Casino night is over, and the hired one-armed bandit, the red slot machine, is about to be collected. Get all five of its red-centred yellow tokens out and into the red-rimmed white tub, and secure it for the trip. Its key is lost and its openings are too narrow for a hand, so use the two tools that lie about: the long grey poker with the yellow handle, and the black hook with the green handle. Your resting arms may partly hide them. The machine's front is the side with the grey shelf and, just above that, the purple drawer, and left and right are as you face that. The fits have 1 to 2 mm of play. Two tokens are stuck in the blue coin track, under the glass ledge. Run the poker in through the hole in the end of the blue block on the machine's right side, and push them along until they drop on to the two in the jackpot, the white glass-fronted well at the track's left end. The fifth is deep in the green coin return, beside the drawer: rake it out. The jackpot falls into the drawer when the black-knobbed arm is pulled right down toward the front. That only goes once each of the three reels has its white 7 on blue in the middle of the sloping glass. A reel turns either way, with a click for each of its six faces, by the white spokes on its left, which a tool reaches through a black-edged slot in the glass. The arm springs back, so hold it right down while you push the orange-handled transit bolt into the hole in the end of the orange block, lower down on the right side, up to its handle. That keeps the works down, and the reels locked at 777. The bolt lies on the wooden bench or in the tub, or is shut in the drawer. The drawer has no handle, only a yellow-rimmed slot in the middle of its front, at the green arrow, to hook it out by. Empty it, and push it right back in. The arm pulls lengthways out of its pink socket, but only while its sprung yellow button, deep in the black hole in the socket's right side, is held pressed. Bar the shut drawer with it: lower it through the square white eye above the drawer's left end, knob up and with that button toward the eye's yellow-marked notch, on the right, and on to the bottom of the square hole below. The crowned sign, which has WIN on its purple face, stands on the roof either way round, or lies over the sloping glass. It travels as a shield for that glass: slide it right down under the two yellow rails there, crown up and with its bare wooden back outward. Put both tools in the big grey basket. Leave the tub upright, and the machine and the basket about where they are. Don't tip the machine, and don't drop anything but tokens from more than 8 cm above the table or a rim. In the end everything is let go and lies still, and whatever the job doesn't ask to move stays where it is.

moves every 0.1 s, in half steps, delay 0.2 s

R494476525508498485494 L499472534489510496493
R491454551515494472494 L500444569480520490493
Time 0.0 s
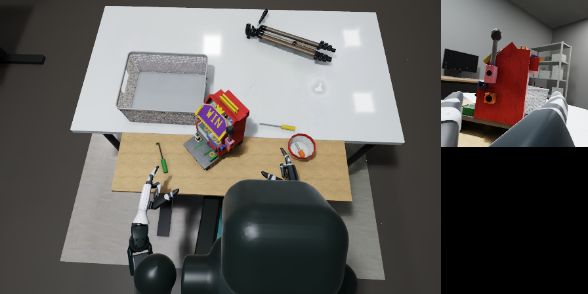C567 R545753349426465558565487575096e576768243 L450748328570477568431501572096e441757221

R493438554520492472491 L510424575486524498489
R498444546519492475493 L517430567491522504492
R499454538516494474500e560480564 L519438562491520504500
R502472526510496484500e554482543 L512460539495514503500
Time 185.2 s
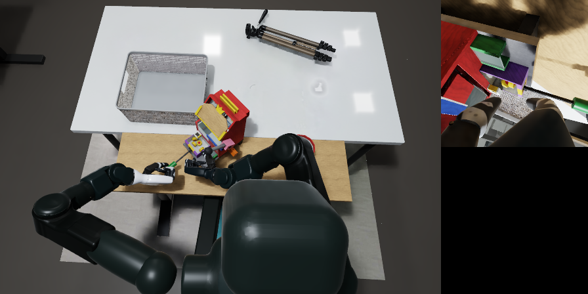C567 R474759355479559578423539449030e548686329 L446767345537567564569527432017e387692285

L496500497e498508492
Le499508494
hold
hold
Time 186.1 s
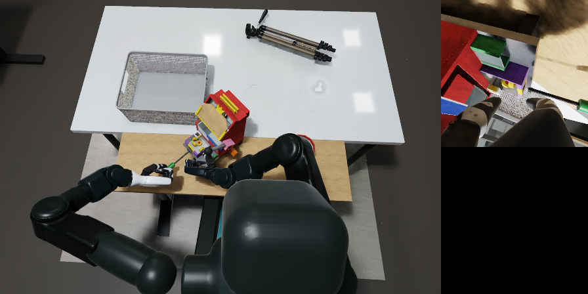C567 R474759355479559578423539449030e548686329 L445767344537567564570526433017e386693283

R469514533500504500500 L467484505488468479490
R467522534 L472484511490468480490e490506469
R470532526498504501500 L473484513489468481490e490510469
R482540513 L477486511486466480490
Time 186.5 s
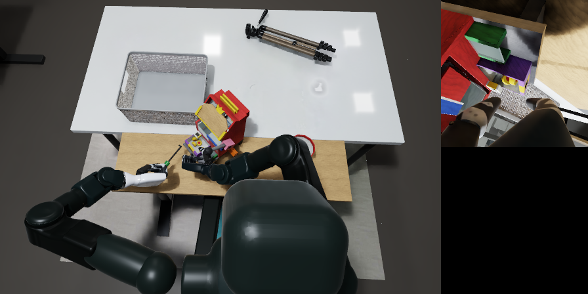C567 R471759360480558579423540451030e546687328 L440764345534567566584510447017e384692279

R491546504e483532493 L478488511486468480490
R499542498 L480488514488468479490
R498534496 L484484517488468479490
R487520486 L486484516488470479490
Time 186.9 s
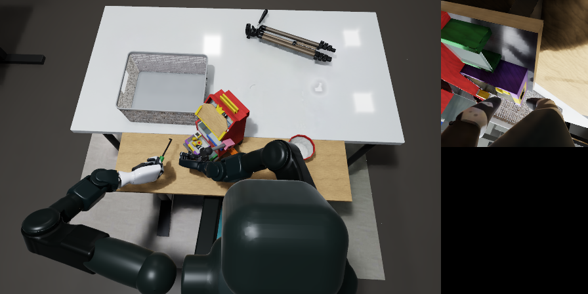C567 R468765364481558580422540452030e542691327 L436761347529569566593495464017e383693275

R478510477 L488482517488470479490e496508482
R481504480 L487482515488470479490e495508480
R489504487 L490482512487470477490
R497502495496500500471 L488484508487470477490
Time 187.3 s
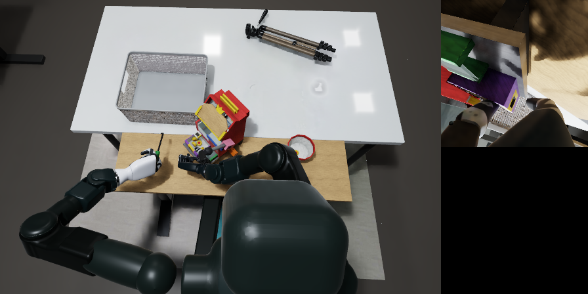C567 R466769363481558579422540452030e540694326 L433757352525571566596476489017e382693273

R500502496496500500471 L488480508487470477490
R498502496498502501495 L489482505488472479490
R501502497498502501495 L490484503489478483490
R501502497498502501495 L492486502491482486490
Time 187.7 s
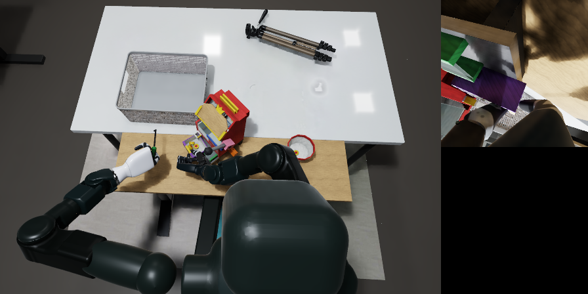C567 R466769362481559579422540451009e539695326 L431753354524573564591460512017e381693270

L489486501492484488490
L491486500493484486490
L491486500491482486490
L491490500493486490490
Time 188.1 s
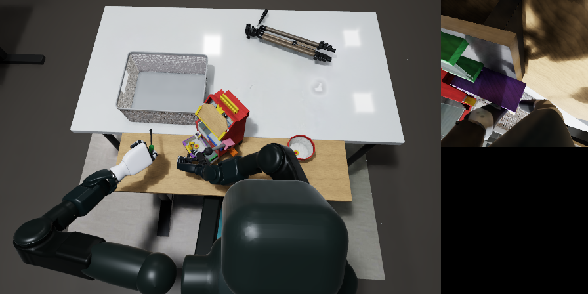C567 R466769362481559579422540452009e539695326 L430751354524574562585453524017e381691269

L496492500498492496490
L496496502
hold
L496498502
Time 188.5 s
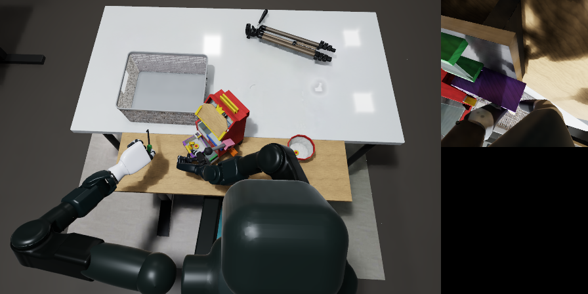C567 R466769362481559579422540452009e539695326 L429749354523576561579449534017e381690268

L496498502
L496498502
L496498502
L497498504
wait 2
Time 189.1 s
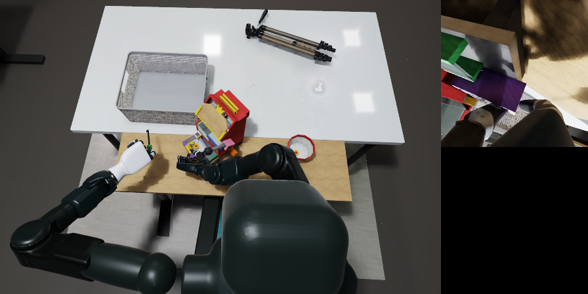C567 R466769362481559579422540452009e539695326 L429749354523576561579449534017e380690268

hold
R488500493498494501496
R478498486497488504496
R472496478497490504496
R471492476
R472492478
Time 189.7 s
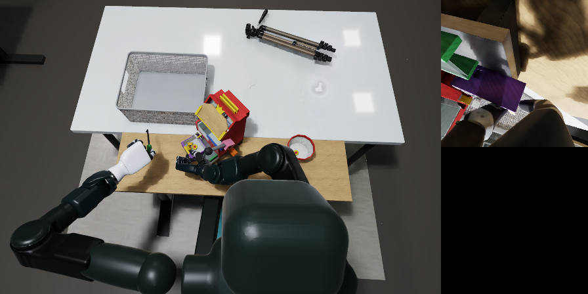C567 R464769361478560577423538449009e539695326 L429749354523576561579449534017e380690268

R477478480
R479460484
R484464494
R492480502
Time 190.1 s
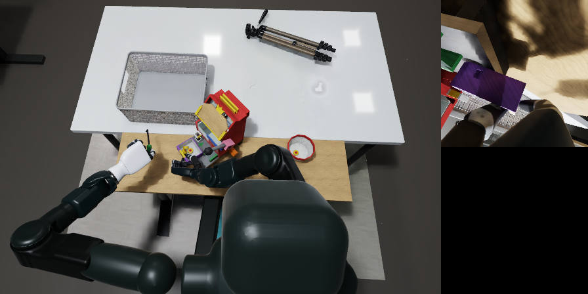C567 R460767356477561576423537448009e536694325 L429749354523576561578448534017e380690268

R499494503
hold
hold
R516488479504496503496 L511486519498492492490
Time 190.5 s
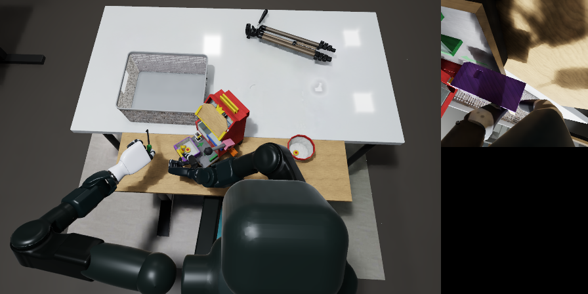C567 R458764356476560576423537447009e536691325 L429749354523576561578448534017e381690268

R534478457504496509496 L524474540496484487490
R546476444503494512496 L538462550497484486490
R540484472504498507496 L533468535499492489490
R540484472502500508496 L532468533499492489490
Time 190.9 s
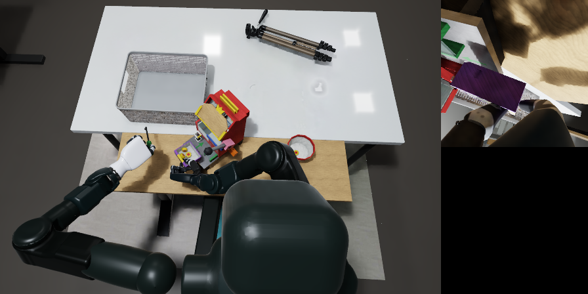C567 R461761348472558577423535446009e538690326 L429747358521576561572446543017e381691269

R544476463503500512496 L531468541497486488490
R551478449499498512496 L540458550497486486490
R538488468499498507496 L534466537499492489490
R541486471497502508496e544510508 L530464539499490489490
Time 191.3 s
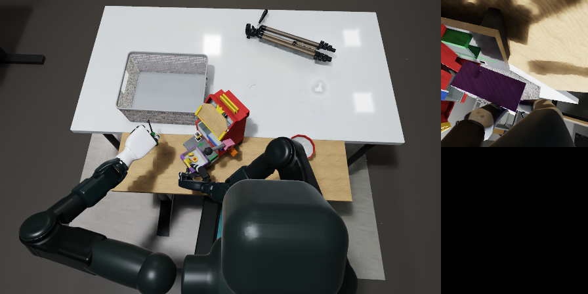C567 R467756343468553578422532446009e544689328 L433743364520577560564443551017e382693274

R550478467496504511496e551514509 L530464543497484488490
R558478454494502510496 L538454550499484485490e522530540
R542486473496504506496 L533462535501492488490e518528527
R547486482492508506496 L530468534498492487490
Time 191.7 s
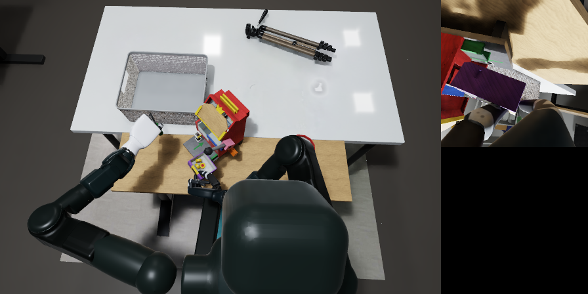C567 R476751334464552578420525446009e552690329 L438737373519578560552440561017e385696281

R560480482491512509496 L527470538496486487490
R571476477487514511496e572524503 L533458549497482486490
R548486485490510507496e558528501 L528466535499490489490
R554492501487518504496 L530464539498488487490e531524541
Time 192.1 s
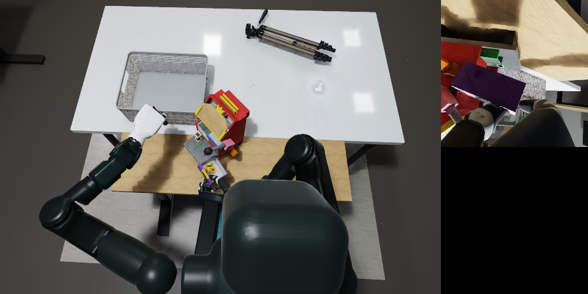C567 R486747329466553577416519450009e559691330 L443731380520578559540438568017e389700287

R566488512485526505496 L529462550495480485490e543532552
R558486510487522506496 L534462546497484484490
R560492522487524504496e565512493 L537458549496484482490
R565494533482530504496e573510489 L532460556493476481490
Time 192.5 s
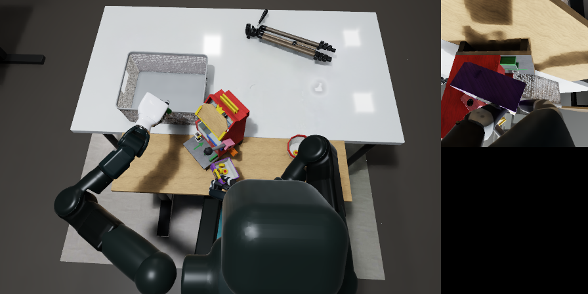C567 R495744329472558577410513457009e568693330 L446727387519579558527439574017e395704295

R553500527488524503496 L530464543497484486490e555528549
R553502532491524504496 L535466541497486486490e561534548
R557502539487530504496 L531478545493478481490
R549500536489524505496 L527486538495482485490
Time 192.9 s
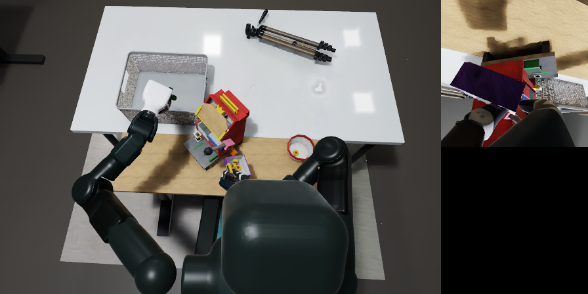C567 R506743333483564575404508472009e579694329 L450720395519580557510440580017e404706305

R547498542494524505496 L529480537496484487490
R556502546490530507496 L522484540493478486490e572518543
R549502541492526506496 L520486537495482489490e571524537
R552504543494526505496 L533500531495486485490
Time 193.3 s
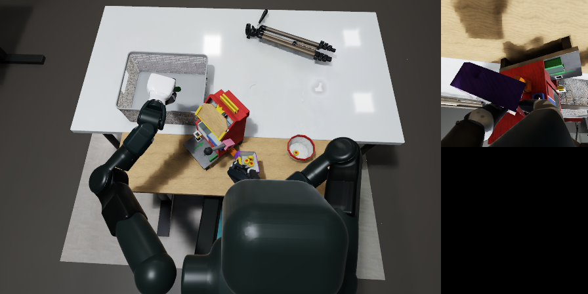C567 R516744340494570571401503489009e587692327 L454718403519581555490446583017e415709314

R557508548493528508496 L525510532492480484490
R553506545495526507496e551516477 L518508531494480487490
R558508545495526507496e552522475 L518510529494482487490e574520524
R562516545494528510496 L520520528493478486490
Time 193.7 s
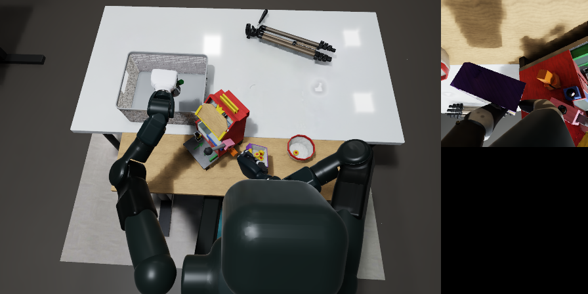C567 R525744349503574568400498506009e595692325 L457720410519582553473452584017e428712320

R564518545493528508496 L525528524492482484490
R561514544495526512496 L522516514496492491490
R563510547498526514496 L512502505e538514504
R566512544497526512496e548530466 L499494503e531514500
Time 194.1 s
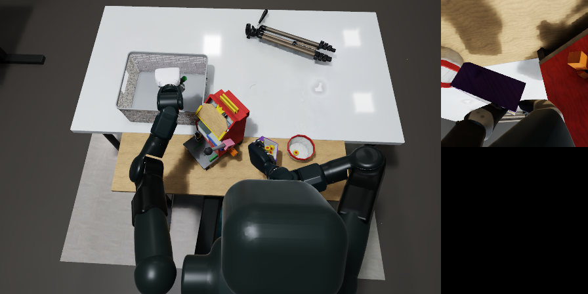C567 R535746357509577564403493523009e603694321 L460724414519583552458459581017e440715323

R568514543497526512496e549536463 L506502499
R572524538496526515496 L504504500
R573528536494524514496
R569516533497522521496 Le529512499
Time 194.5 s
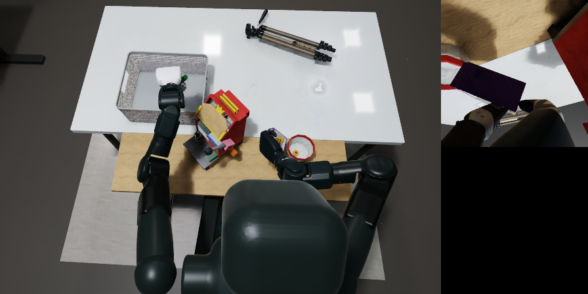C567 R545746367511578562409483538009e611698315 L460723415520583553457459581017e445717324

R566504530501520530496e554540442 Le535516499
R560500513501514535496e562548430 L511504499
R555512493499508534496 L505506497
R548518485497504535496
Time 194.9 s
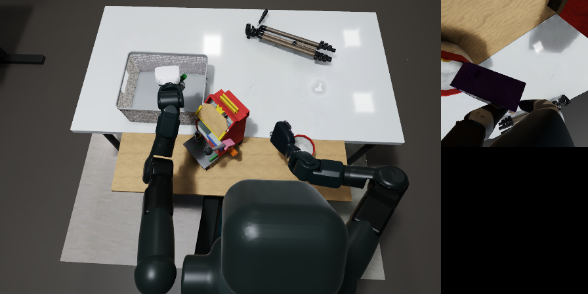C567 R555745374502579561419466547009e619703308 L460722415520583553457459580017e449718324

R545502492500504538496e546542424 Le526510498
R547498495502506537496e538548423 Le533510499
R545514487500506536496 L509504500
R542526482497504535496 L506504499
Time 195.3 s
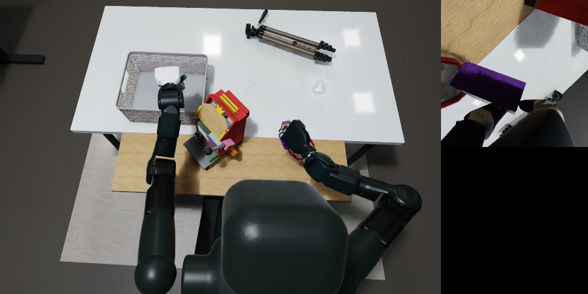C567 R560742374481575563432443546009e628709296 L459722415519583553457459580017e451719323

R542510491500504538496
R546510493502504537496e513552431
R547514492502504537496e506560430 Le522504500
R541536484497504539496 Le526504498
